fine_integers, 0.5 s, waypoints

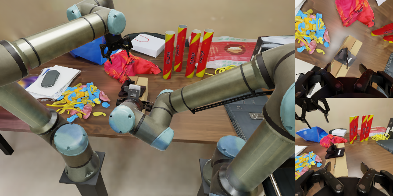R 198 69 246, 85 -3 -52, -9 -99 -9, 88. L 395 176 330, 6 -15 -99, 44 -88 16, 87. Camera -429 -25 822, 75 6 -66, 8 -100 0
19768,6926,24563,-27062,1890,-15226,8754,39530,17577,32992,28974,6884,360,8693

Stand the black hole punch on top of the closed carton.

done
